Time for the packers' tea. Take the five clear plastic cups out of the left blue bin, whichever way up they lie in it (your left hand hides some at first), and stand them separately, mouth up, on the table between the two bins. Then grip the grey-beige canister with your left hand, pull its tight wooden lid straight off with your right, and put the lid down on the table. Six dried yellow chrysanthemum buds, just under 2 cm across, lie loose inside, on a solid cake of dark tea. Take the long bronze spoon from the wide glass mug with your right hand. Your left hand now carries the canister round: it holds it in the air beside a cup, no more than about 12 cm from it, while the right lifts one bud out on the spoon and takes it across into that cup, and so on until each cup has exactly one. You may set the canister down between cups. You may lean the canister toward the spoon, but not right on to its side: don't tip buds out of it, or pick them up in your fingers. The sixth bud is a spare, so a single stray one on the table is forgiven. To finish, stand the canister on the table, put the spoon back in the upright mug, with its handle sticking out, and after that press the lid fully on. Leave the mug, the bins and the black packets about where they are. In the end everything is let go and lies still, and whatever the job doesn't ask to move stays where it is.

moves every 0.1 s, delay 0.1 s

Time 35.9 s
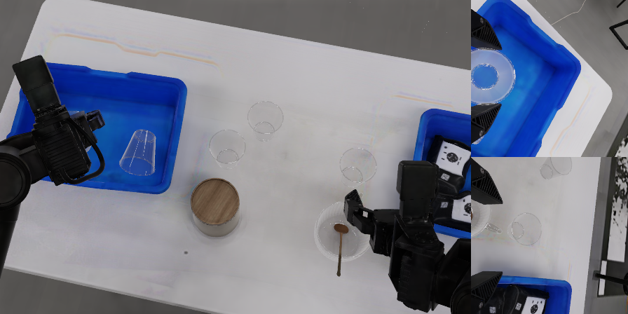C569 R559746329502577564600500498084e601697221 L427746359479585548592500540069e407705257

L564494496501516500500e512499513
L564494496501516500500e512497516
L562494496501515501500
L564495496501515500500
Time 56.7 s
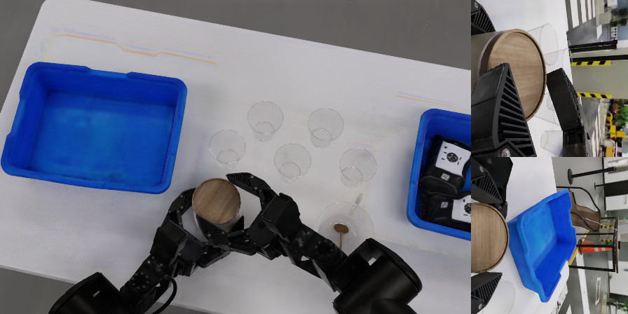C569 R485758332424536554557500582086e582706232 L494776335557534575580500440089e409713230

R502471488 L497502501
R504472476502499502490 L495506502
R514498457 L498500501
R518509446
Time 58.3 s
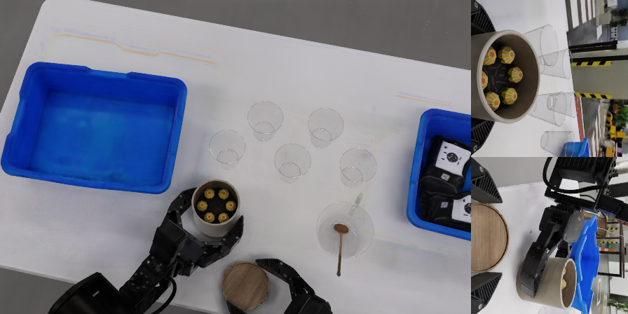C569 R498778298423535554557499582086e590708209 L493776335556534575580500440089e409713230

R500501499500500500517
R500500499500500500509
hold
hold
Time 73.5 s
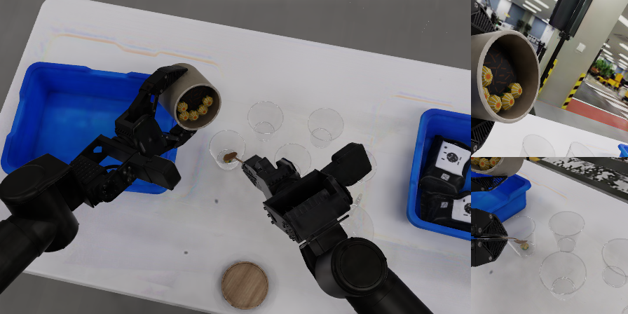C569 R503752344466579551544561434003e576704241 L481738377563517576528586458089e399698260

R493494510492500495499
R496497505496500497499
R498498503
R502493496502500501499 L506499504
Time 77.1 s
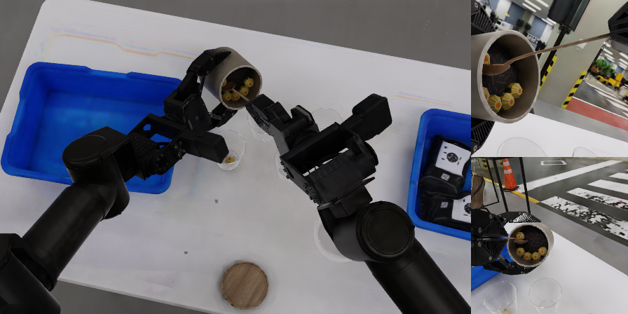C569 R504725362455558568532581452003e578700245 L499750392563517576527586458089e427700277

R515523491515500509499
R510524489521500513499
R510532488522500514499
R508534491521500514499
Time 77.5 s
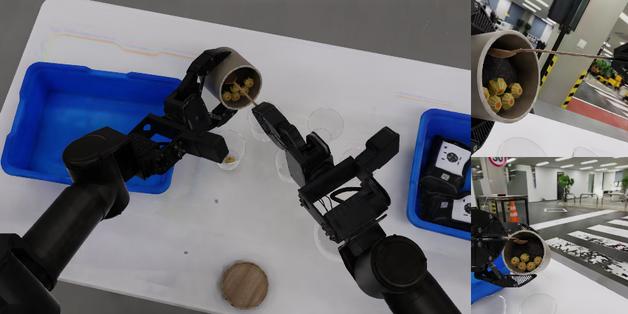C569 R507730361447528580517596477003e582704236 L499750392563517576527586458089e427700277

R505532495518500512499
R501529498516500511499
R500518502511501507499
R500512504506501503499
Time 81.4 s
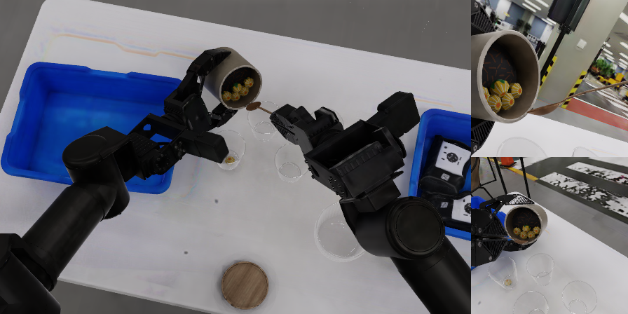C569 R514725355461572558540570440002e584696246 L499750392563517576527586458089e427700277

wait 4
R498503502505500503499
R496506505510500506499
R496513505506500504499
R496513507
R495507509
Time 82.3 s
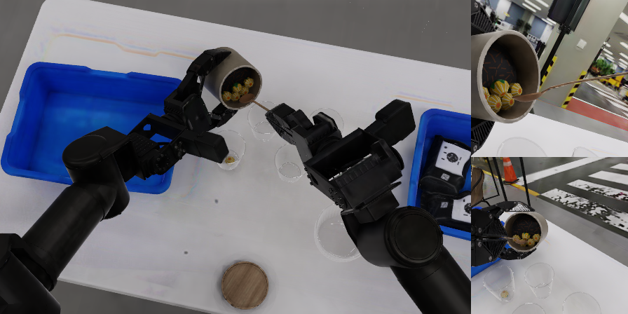C569 R512727358457564564535577447002e584698244 L499750392563517576527586458089e427700277

R495505508
R495503507
R495503507502500500499
R495500507504500501499
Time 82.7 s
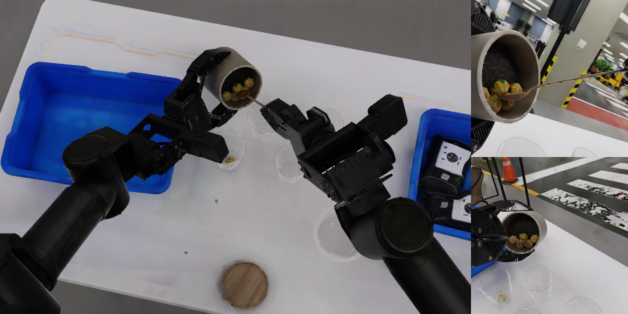C569 R510729361457564564535577447002e581698246 L499750392563517576527586458089e427700277

R497500505504500502499
R498501501507500505499
R501502498510500507499
R506513492516500510499
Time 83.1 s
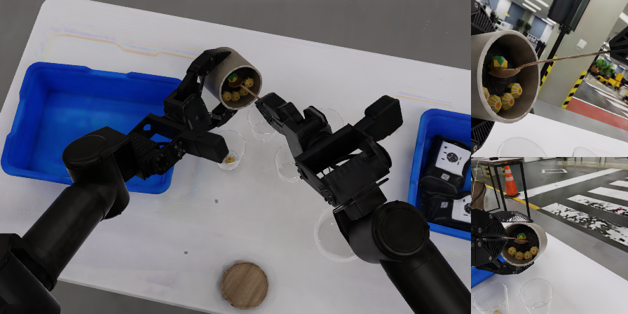C569 R508728363453554570530584455002e581699244 L499750392563517576527586458089e427700277

R507519489522500513499
R507532487521500514499
R506532490521501514499
R503530495519501512499
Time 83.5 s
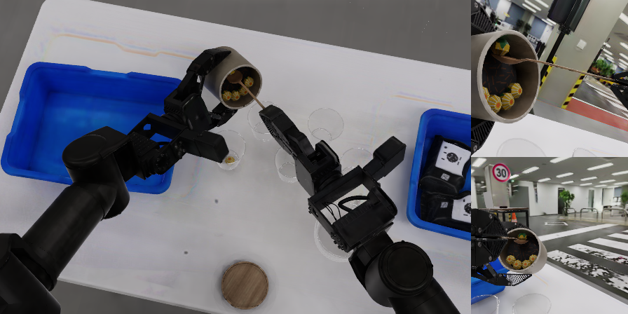C569 R510733361445519582511598485002e582705234 L499749392563517576528586458089e427700277

R500527498517500511499
R498517502511500507499
R498510504506500504499
R500498500503500502499
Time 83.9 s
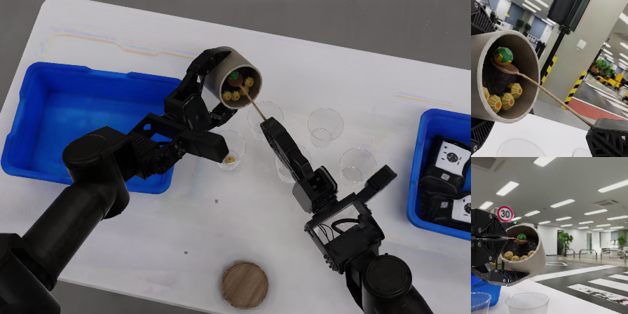C569 R511740360445493583497600506002e575708235 L499749392563517576528586458089e427700277

R503497495499500499499
R508495488497500498499
R512494483497500498499
R515496478497500498499
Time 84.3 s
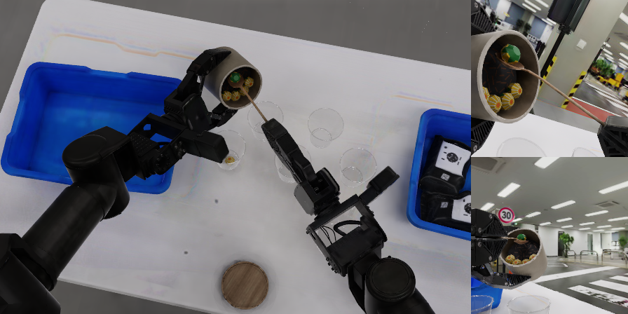C569 R512739358444495583497600504002e577708232 L499749392563517576528586458089e427700277

R515498475496501497499
R513499480496501498499
R508498484498500499499
R505498492
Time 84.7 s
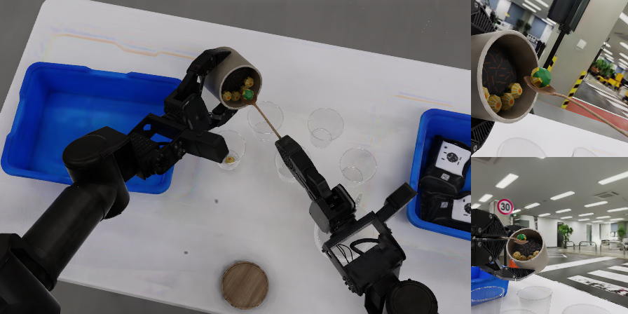C569 R517738350445501583501600499002e585708224 L499749392563517576528586458089e427700277

R503500497
hold
hold
R507505501497500499499
R514509502495500497499
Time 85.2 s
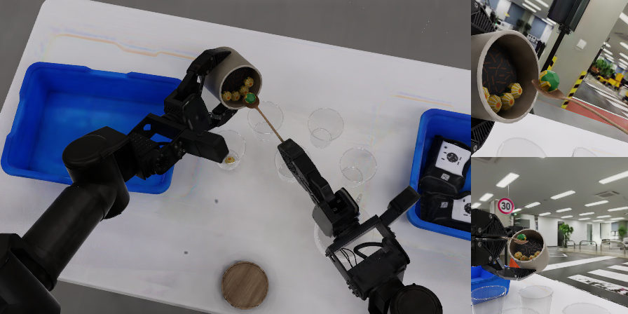C569 R518738349444502583501600498002e587707222 L499749392563517576528586458089e427700277

R521514504492500494499
R524518506488500492499
R514516509485500490499
R503511511483500489499
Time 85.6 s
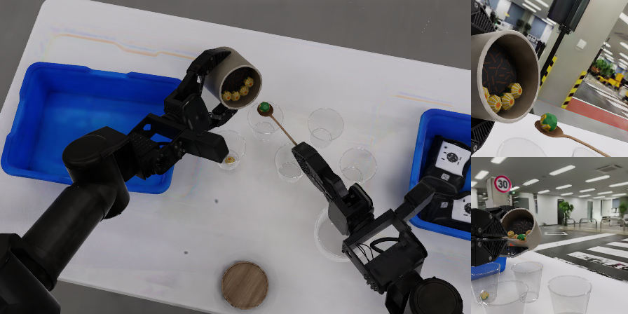C569 R525746350446520581511598483002e590705224 L499749392563517576528586458089e427700277

R494505512483500489499
R492505512482500489499
R490502512482500489499
R490499513482500489499
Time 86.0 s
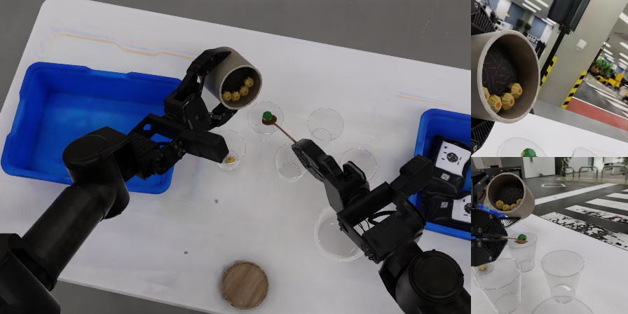C569 R525751354453551572528586457002e589702232 L499749392563517576528586458089e427700277

R491496514483499489499
R492495514483499489499
R493493514484500490499e477486538
R491491515486500491499e475484537
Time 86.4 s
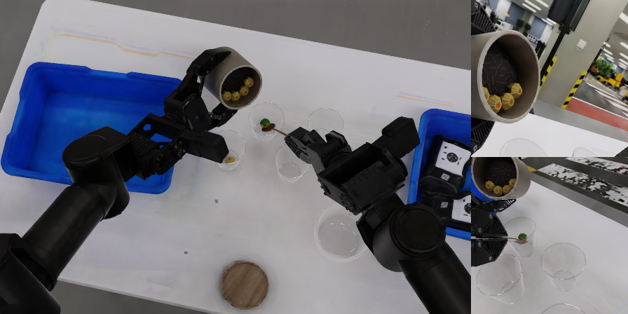C569 R522752358463575555542566437002e583697245 L499749392563517576528586458089e427700277

R493493512490500494499
R496494510493500495499
R499499504496500497499
R498498502
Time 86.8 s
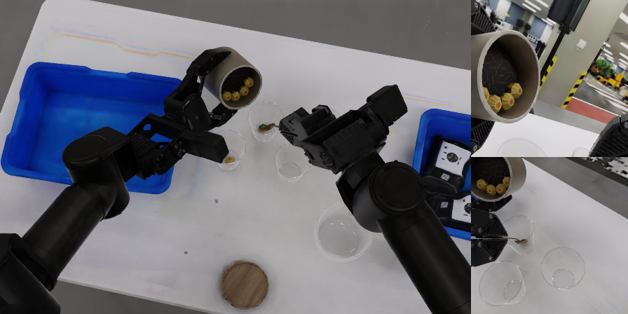C569 R520750361471585544547553429003e575693255 L499749392563517576528586458089e427700277

R502493496501500501499
R505486491502500502499
R510474484505500503499 L503499495
R512466477508500504499 L505498490
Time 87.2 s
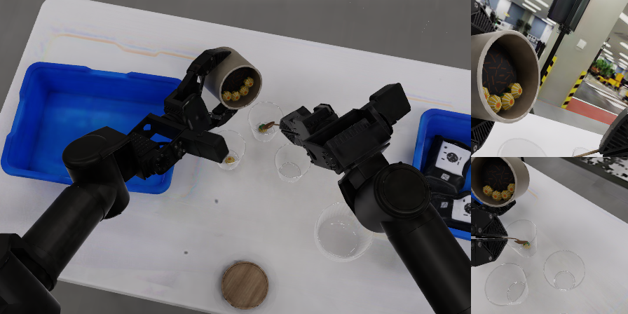C569 R520745359469584545546555430002e578693253 L499750392563517576527586458089e427700276

R512465470509500505499 L511495480
R511467465509500506499 L514492474
R510471460508500505499 L517493469
R510475457506500504499 L517494470
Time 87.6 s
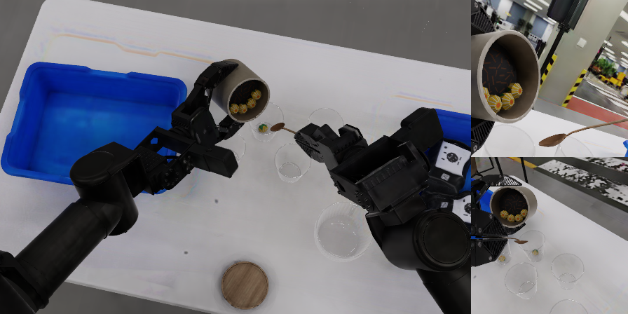C569 R525731348463575555542566438002e591696239 L503749384562518576527586458089e422704270

R507481455503500502499 L516497471
R507485456 L516498471
R500492474 L512499477
R495498493 L509499483
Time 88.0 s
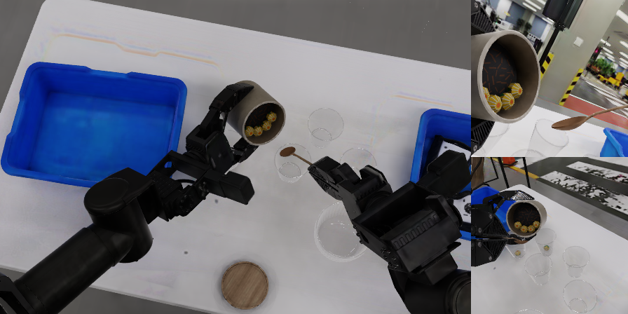C569 R529723332462572558540570440002e599697226 L510749373562518576527586458089e418707263

R492501506 L504498492
R492502510 L502498497
R496502507 L500498500
R498501502
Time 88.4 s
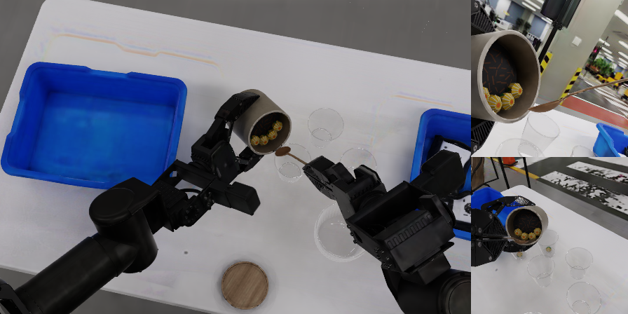C569 R527723333462572558540570440002e598698227 L512749370563517576528586457089e418708261

hold
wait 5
R493497513485504502499
R486493526470508503499
R485489526482506503499
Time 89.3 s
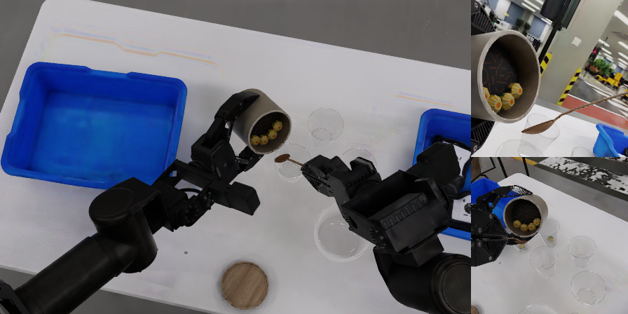C569 R525725335464581546537558428002e594698233 L512748370563517576528586458089e418708261

R492497515497502501499
R498511503e507492503
R497510503e508491504
R500507504
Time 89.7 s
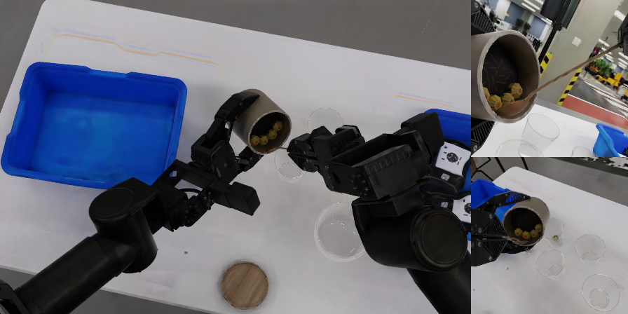C569 R521725341463584541534553422002e588695245 L512748370563517576528586458089e418708261

R498505504
R498506502502500502499
R499506500505501503499e509501490
R502509495509502505499e514507476
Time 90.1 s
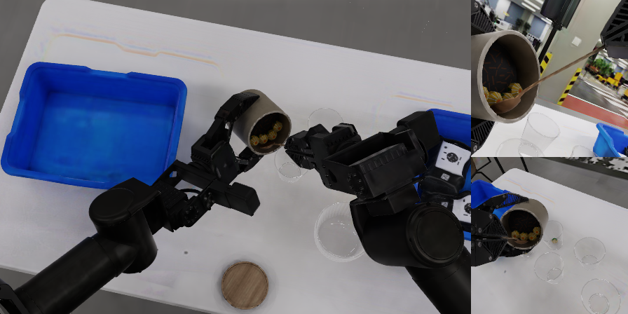C569 R520726342462582543533555423002e589694244 L512749370563517576527586458089e418708261

R503510492513502506499
R502512489513501505499
R502509490513501504499
R501502494514499502499
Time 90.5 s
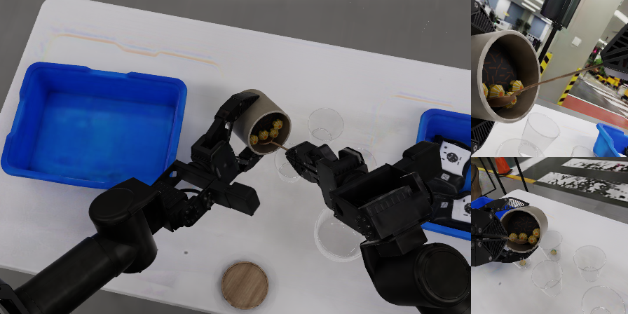C569 R520729341457569558526571434002e594697233 L512749370563517576527586458089e418708261

R500500495514497500499
R500497497515496499499
R500498497515495499499
R504509493519497505499
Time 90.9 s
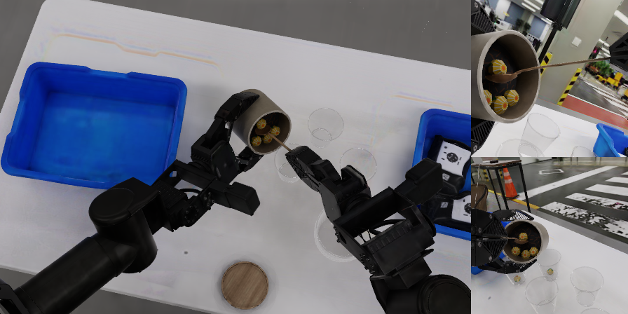C569 R520727340453554570527584453002e598699224 L512748370563517576527586458089e418708261

R507519490522500511499
R509532488521501514499e491514466
R506532490521500514499
R505530495519500513499
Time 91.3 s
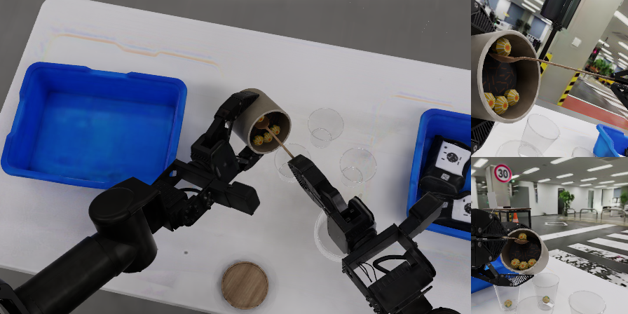C569 R522731338445519582512598485002e598702214 L511748370563517576528586458089e418708261

R503527499517501511499
R500518502511501508499
R498511503506500504499
R502498501503500501499
